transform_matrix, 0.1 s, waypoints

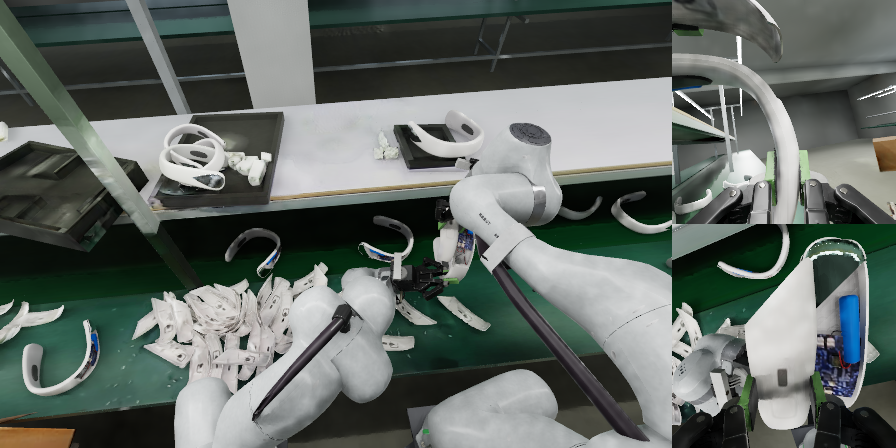R 422 -321 424, 23 7 -97, -26 -96 -13, 46. L 350 -340 280, -30 -83 48, -96 26 -14, 20. Camera -81 21 1073, 64 -4 -76, -10 -99 -3
right matrix: 0.940 -0.258 0.225 0.422 -0.280 -0.957 0.074 -0.321 0.196 -0.133 -0.971 0.424; gripper: 0.046
left matrix: 0.006 -0.955 -0.296 0.350 0.500 0.259 -0.826 -0.340 0.866 -0.144 0.479 0.280; gripper: 0.020

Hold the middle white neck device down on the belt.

right matrix: 0.940 -0.251 0.232 0.422 -0.274 -0.959 0.073 -0.320 0.204 -0.132 -0.970 0.424; gripper: 0.006
left matrix: 0.005 -0.956 -0.292 0.348 0.497 0.256 -0.829 -0.339 0.868 -0.141 0.476 0.279; gripper: 0.000
